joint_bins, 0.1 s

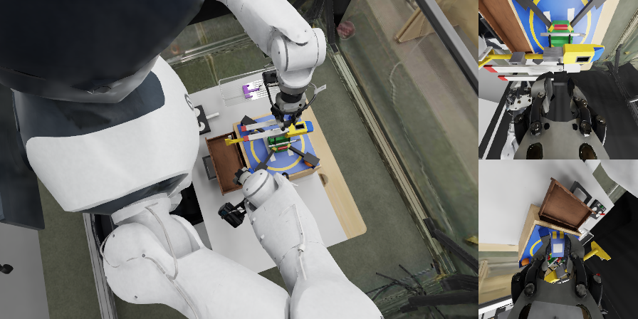R joints 42 -54 -66 -135 -134 -16 -16, 210 -112 256, -9 35 -93, -51 79 35, 25. L joints 1 -65 -6 -96 -171 26 74, 380 -5 343, -2 -26 -97, 99 -10 0, 26. Camera 145 -257 1072, 8 25 -96, 95 -32 0

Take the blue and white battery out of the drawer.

141 134 121 129 115 145 118 0 128 128 128 128 128 128 128 0
